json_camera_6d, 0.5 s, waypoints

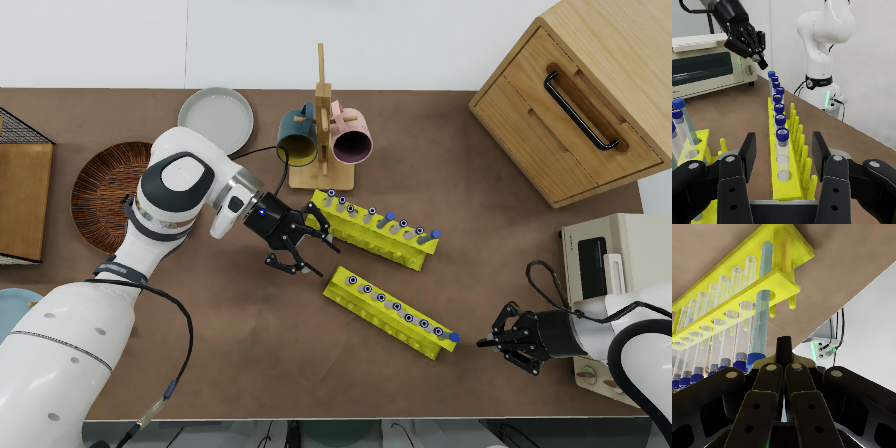R 278 222 701, -64 34 69, 33 93 -15, 0. L -17 68 693, 78 61 15, -59 79 -14, 50. Camera 897, 2 -16 -99
{"right": {"position": [0.278, 0.222, 0.701], "rotation": [0.692, -0.135, 0.710, 0.333, 0.931, -0.148], "gripper": 0.000}, "left": {"position": [-0.017, 0.068, 0.693], "rotation": [0.206, -0.018, -0.978, -0.591, 0.795, -0.139], "gripper": 0.050}}

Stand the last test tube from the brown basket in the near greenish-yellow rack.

{"right": {"position": [0.277, 0.223, 0.700], "rotation": [0.693, -0.134, 0.709, 0.334, 0.931, -0.150], "gripper": 0.000}, "left": {"position": [-0.015, 0.069, 0.694], "rotation": [0.203, -0.021, -0.979, -0.596, 0.791, -0.140], "gripper": 0.050}}
